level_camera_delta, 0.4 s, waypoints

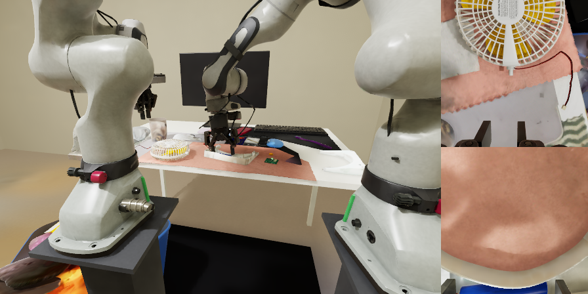R 10 315 801, 13 97 -19, 87 -20 -46, 87. L -324 169 892, 0 100 0, -49 0 -87, 26. Camera 333, 0 33 94, 100 0 0

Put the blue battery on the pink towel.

R509495496503498497501 L500500500500500500499
